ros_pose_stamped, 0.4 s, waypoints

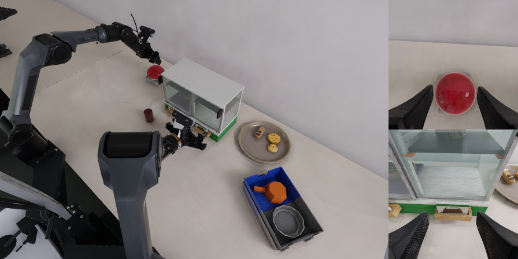R 428 -88 75, 89 5 -45, 6 -100 0, 69. L 601 320 118, 58 1 -82, 2 -100 0, 65. Camera 44 -403 698, 48 40 -78, 65 -76 0
right_pose: {position: {x: 0.4284, y: -0.0882, z: 0.0752}, orientation: {x: -0.851, y: -0.025, z: -0.524, w: 0.015}}
right_gripper: {position: 0.0688}
left_pose: {position: {x: 0.6008, y: 0.3200, z: 0.1180}, orientation: {x: -0.953, y: -0.012, z: -0.302, w: 0.002}}
left_gripper: {position: 0.0651}

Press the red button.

right_pose: {position: {x: 0.4265, y: -0.0901, z: 0.0778}, orientation: {x: -0.851, y: -0.023, z: -0.525, w: 0.017}}
right_gripper: {position: 0.0697}
left_gripper: {position: 0.0654}
